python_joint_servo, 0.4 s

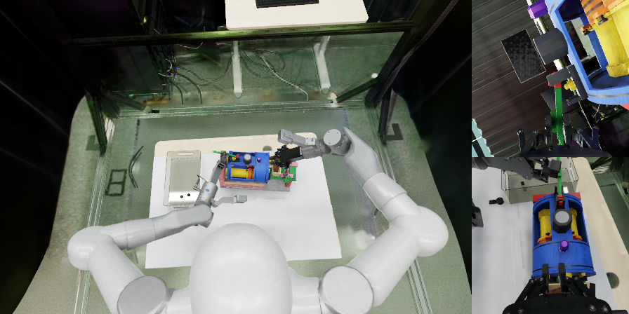R joints 71 55 -85 -76 48 8 59, 487 -146 234, 10 76 -65, 99 -13 0, 13. L joints -56 40 102 -102 39 51 8, 521 44 227, 92 -37 -10, 5 38 -92, 14. Camera 30 4 1229, 43 -1 -90, -6 -100 -2
right.servo_j([1.238, 0.956, -1.483, -1.322, 0.845, 0.133, 1.034])
right.gripper.move(0.013)
left.servo_j([-0.978, 0.698, 1.780, -1.787, 0.688, 0.886, 0.138])
left.gripper.move(0.014)

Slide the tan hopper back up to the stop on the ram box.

right.gripper.move(0.012)
left.servo_j([-0.802, 0.697, 1.620, -1.710, 0.536, 0.750, 0.379])
left.gripper.move(0.000)
